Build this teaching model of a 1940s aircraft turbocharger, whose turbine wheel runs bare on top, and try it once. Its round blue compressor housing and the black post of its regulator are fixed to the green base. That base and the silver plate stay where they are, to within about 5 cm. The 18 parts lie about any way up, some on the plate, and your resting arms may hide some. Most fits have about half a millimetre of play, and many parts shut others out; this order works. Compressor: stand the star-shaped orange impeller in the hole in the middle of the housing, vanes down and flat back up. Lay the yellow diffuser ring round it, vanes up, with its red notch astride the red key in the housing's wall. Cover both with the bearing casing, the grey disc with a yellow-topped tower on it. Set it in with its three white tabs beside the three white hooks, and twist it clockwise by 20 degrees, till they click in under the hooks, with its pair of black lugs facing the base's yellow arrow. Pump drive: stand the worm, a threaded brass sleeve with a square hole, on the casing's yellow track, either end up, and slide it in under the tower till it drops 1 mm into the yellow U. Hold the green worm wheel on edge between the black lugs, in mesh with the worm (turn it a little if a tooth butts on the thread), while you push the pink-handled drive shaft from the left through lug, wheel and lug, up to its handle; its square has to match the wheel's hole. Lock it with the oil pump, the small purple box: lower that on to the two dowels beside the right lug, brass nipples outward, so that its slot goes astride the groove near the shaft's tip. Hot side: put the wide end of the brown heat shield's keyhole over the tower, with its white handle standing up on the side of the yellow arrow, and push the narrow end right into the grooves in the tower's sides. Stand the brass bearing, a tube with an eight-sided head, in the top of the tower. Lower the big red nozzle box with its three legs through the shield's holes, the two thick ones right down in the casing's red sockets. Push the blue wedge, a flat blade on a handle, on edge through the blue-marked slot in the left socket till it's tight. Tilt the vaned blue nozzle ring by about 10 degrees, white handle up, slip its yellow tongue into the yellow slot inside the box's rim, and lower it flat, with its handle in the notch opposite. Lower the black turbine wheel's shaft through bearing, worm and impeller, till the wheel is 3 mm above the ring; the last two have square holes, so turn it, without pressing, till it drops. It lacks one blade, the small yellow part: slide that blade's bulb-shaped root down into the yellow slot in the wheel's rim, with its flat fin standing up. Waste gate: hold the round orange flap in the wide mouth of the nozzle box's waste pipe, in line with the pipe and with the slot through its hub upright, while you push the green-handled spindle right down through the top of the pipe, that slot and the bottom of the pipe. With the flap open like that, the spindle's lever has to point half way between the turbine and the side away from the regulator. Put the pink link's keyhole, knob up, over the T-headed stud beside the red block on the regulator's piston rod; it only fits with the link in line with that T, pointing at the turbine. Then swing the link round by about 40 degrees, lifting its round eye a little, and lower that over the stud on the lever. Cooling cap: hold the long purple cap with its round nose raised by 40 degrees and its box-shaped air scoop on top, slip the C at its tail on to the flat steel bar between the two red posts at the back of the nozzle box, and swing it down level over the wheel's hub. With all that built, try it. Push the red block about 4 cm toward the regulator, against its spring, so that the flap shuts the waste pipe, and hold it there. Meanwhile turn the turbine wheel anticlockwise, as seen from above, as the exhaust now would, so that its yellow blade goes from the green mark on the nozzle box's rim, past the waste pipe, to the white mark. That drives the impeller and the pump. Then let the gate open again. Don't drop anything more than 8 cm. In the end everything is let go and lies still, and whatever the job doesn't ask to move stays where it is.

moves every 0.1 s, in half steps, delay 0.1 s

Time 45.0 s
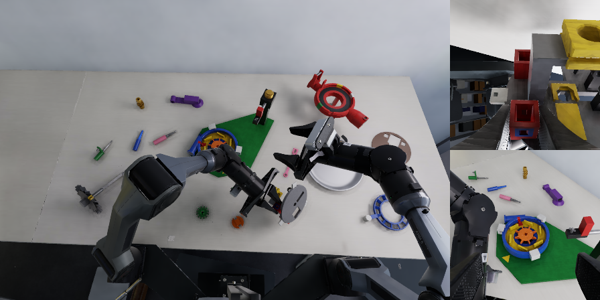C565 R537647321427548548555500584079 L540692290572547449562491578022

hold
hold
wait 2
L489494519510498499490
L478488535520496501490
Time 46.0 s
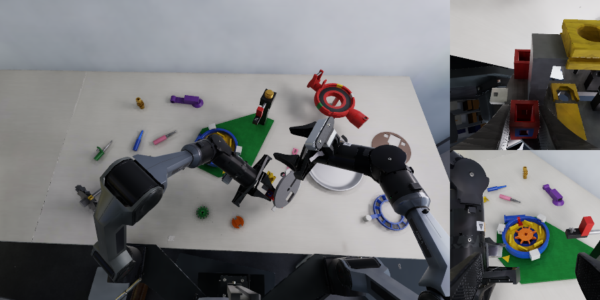C565 R537647321427548548555500584079 L531682303575557468555471578022

L386426613565470508490
L380424605567468510490
L375424595565466512490
L375424587565466512490
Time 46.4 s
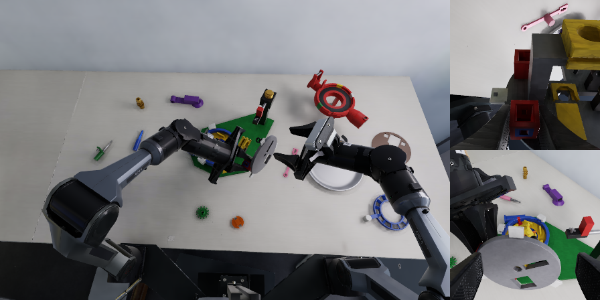C565 R537647321427548548555500584079 L512667319576565503545445571022

L376434579559466517490
L376442571557468519490
L378478577550468529490
L380510583544470540490
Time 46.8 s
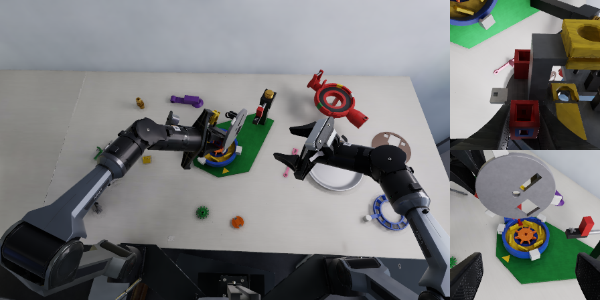C565 R537647321427548548555500584079 L493656329567566533541429558022

L379546597543474556490
L374566605544478566490
L378566617552488573490
L383562623556498577490
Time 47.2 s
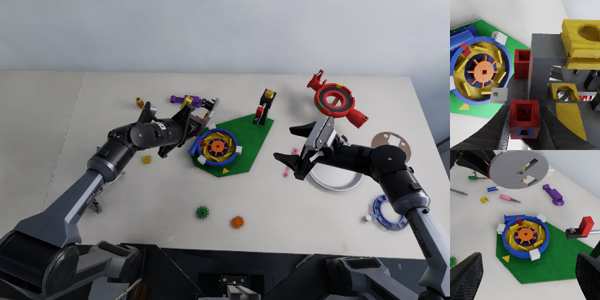C565 R537647321427548548555500584079 L477663340543574552556433548022

L411550619565520580490
L434538614569536580490
L460530602569550582490
L475526592567556584490
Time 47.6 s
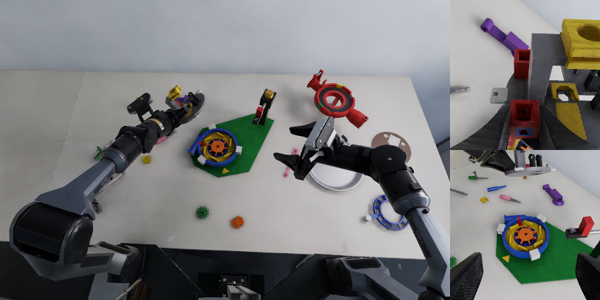C565 R537647321427548548555500584079 L461675358518567572590458516022

L506526568562562571490
L531530548557566557490
L569540512546578535490
L597548485537586524490
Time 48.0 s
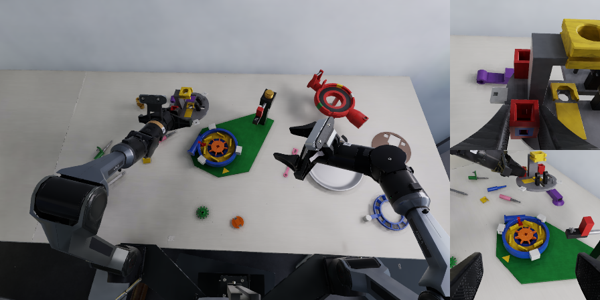C565 R537647321427548548555500584079 L462682366526553581596495473022

L604556454523584511490
L601558438510578501490
L579550435502562496490
L561542440498548492490
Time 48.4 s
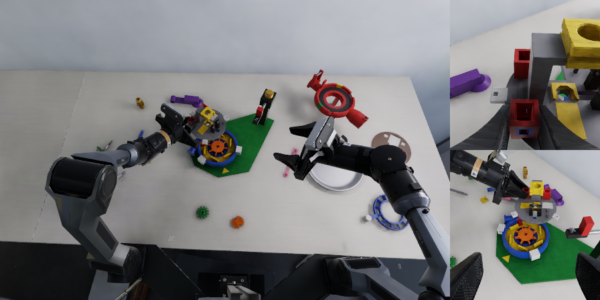C565 R537647321427548548555500584079 L476692358554551567575506435022

L543530449495534490490
L534524458495526488490
L524518471495518488490
L519516479497512490490
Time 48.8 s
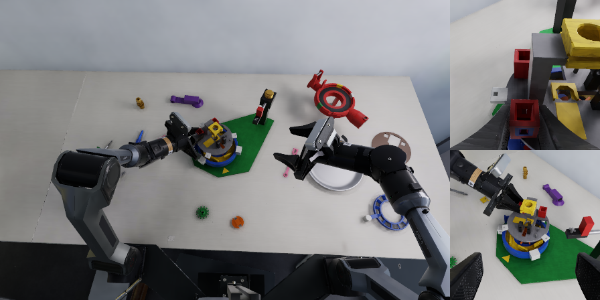C565 R537647321427548548555500584079 L480697352563553557565504424022

L515514485497506490490
L513512489499504490490
L512510491499504490490
L512508491497502488490
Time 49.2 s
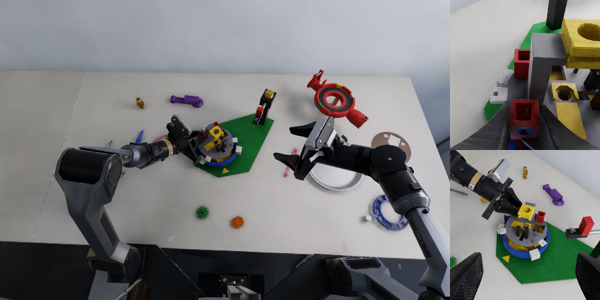C565 R537647321427548548555500584079 L480699352564553555563504423022

L512504493497502488490
L510504493497500488490
L510502493497500490490
L510502493497500490490
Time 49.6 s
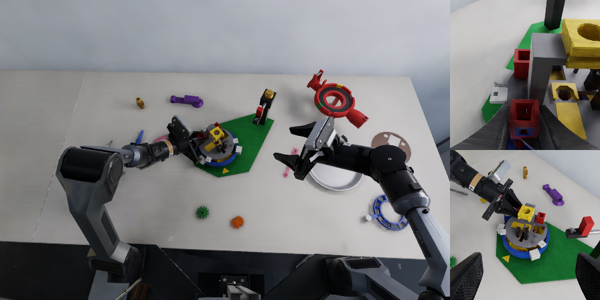C565 R537647321427548548555500584079 L481700351565553555563504422022

L508502494497500490490
L508502494497500490490
L508502494498500492490
L506498496500500494490
L504496500
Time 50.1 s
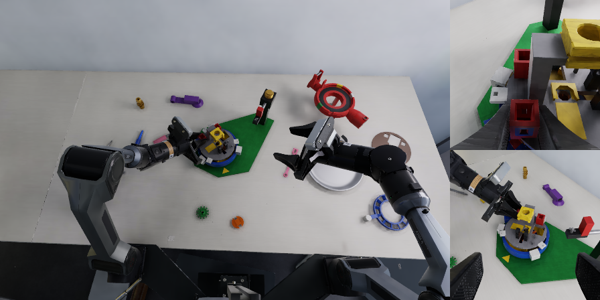C565 R537647321427548548555500584079 L481700351566552555563501422022

L504496500
hold
hold
hold
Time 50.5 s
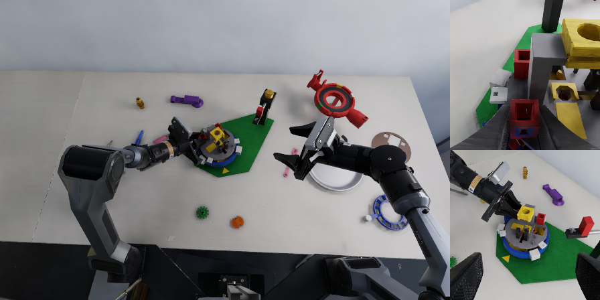C565 R537647321427548548555500584079 L482700351567551555563501423022

L500504500502502498490
L500508502
L498510500
L496510502500500502490
L496510502
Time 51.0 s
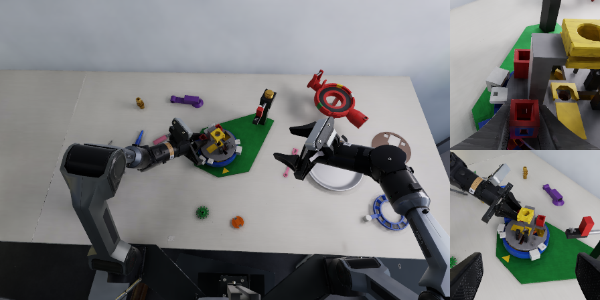C565 R537647321427548548555500584079 L482701350568550554562500422022

L496508502
L496510502
L496510502
L498506502
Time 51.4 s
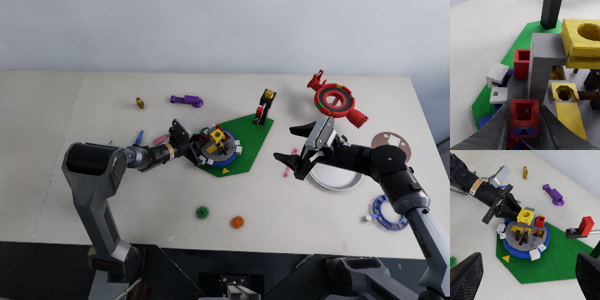C565 R537647321427548548555500584079 L482703350567551554563499422022

L498502502
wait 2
L498504500
L498504500
hold
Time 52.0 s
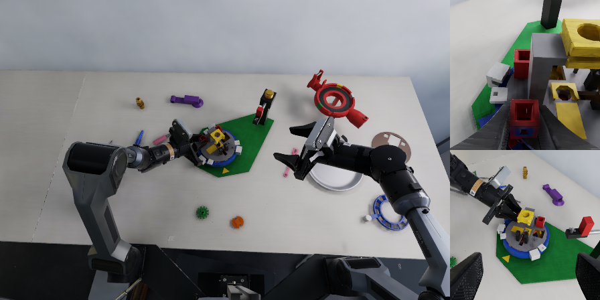C565 R537647321427548548555500584079 L482703351567550554563500422022

hold
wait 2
L502504498496512500490
L508506494494524500490
L510504497494534500490
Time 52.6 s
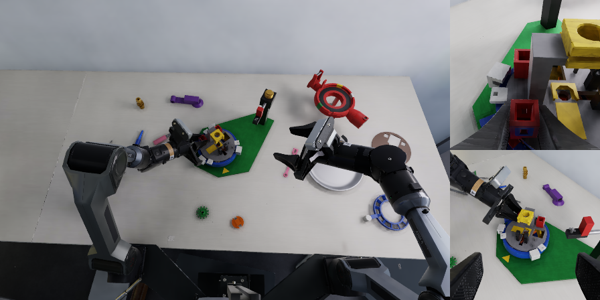C565 R537647321427548548555500584079 L482703351570550551559500420022

L512502499496540500490
L512502499496542500490
L514500497496544498490
L512500501496538500490
